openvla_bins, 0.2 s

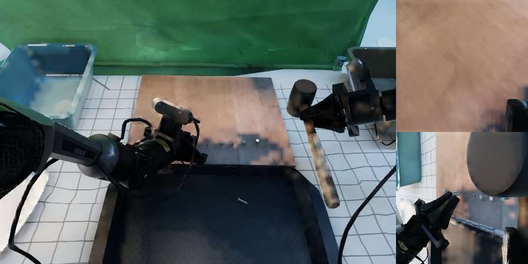R 233 -30 587, -80 14 58, 55 56 62, 19. L -19 13 646, 41 -19 89, 86 40 -31, 6. Camera 531, 3 -67 -74

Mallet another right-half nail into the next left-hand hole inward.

128 128 128 128 128 128 0 128 130 130 128 128 128 3
